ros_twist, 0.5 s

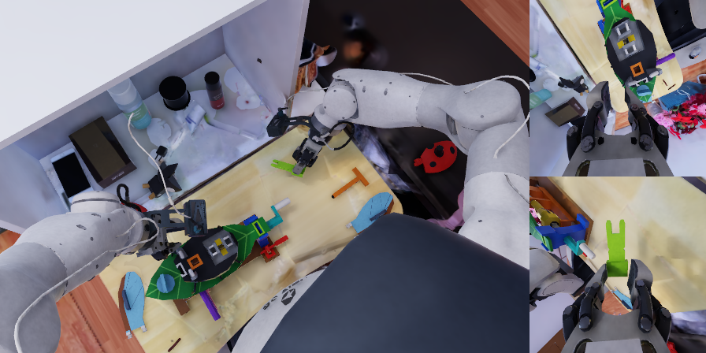R 379 -239 77, -12 53 -84, 45 -72 -53, 36. L 361 107 233, -14 -33 -93, -89 45 -3, 23. Camera 131 39 1150, 25 -17 -95, -57 -82 0

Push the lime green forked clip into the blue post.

right_twist: {linear: {x: 0.018, y: 0.111, z: 0.029}, angular: {x: 0.16, y: 0.33, z: -0.57}}
right_gripper: {position: 0.000}
left_twist: {linear: {x: 0.025, y: -0.045, z: 0.013}, angular: {x: -0.07, y: 0.18, z: 0.68}}
left_gripper: {position: 0.024}
